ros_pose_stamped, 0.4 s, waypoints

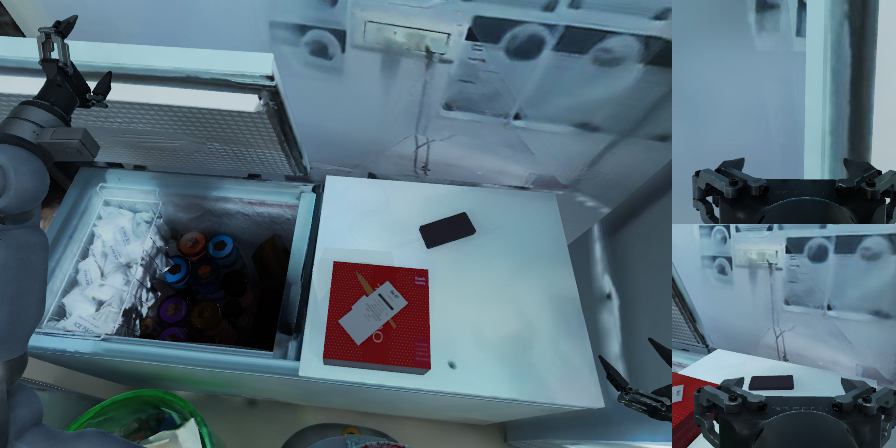R 306 -450 312, 88 37 -29, 38 -92 -1, 103. L 658 525 598, 100 1 0, 0 0 -100, 103. Camera 99 47 1011, 50 5 -86, 10 -99 0
right_pose: {position: {x: 0.3056, y: -0.4499, z: 0.3121}, orientation: {x: -0.789, y: -0.154, z: -0.583, w: 0.119}}
right_gripper: {position: 0.1032}
left_pose: {position: {x: 0.6583, y: 0.5251, z: 0.5978}, orientation: {x: -0.502, y: 0.498, z: -0.499, w: 0.501}}
left_gripper: {position: 0.1032}

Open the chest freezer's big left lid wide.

left_pose: {position: {x: 0.6489, y: 0.5249, z: 0.6064}, orientation: {x: -0.502, y: 0.497, z: -0.499, w: 0.502}}
